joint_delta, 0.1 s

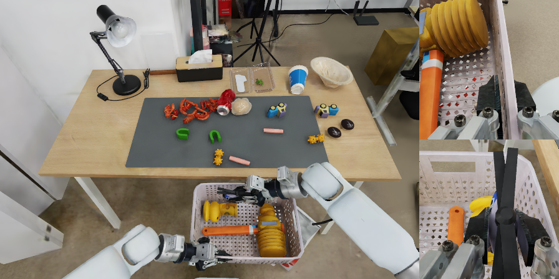R joints -72 -43 60 107 104 -17 -54, 391 -43 61, 15 79 -59, 99 -12 9, 24. L joints 50 51 -46 -138 -116 1 45, 214 -29 -18, 4 -82 -57, -99 3 -10, 3. Camera -3 -14 863, 62 5 -78, 2 -100 -5

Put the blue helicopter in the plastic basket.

R495513503533481531482476 L500500500500500500500497
